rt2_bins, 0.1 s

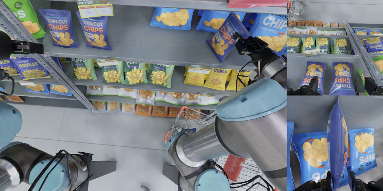R 569 -394 155, 86 46 -23, -39 88 29, 36. L 373 329 307, 45 -1 -89, 1 100 -1, 87. Camera 75 -41 840, 31 2 -95, 6 -100 0

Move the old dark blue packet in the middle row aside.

0 124 126 130 128 128 126 150 128 128 128 128 128 128 1
